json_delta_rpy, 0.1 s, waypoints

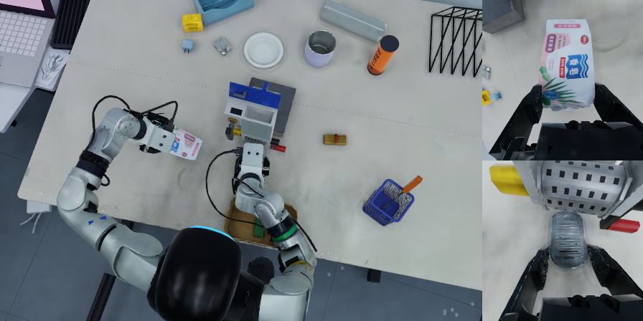R 330 -1 19, 74 12 -67, 16 -99 1, 54. L 309 223 75, 25 -37 -89, -94 13 -32, 60. Camera -1 -63 1130, 27 8 -96, 26 -96 0

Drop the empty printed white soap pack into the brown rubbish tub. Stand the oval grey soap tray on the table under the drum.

{"right": {"position": {"x": 5.6, "y": -1.0, "z": -5.1}, "rotation": {"roll": -0.3, "pitch": -0.2, "yaw": -0.3}, "grip": 0.92}, "left": {"position": {"x": -0.2, "y": -4.4, "z": 2.1}, "rotation": {"roll": 13.8, "pitch": -0.3, "yaw": 0.3}, "grip": 0.58}}
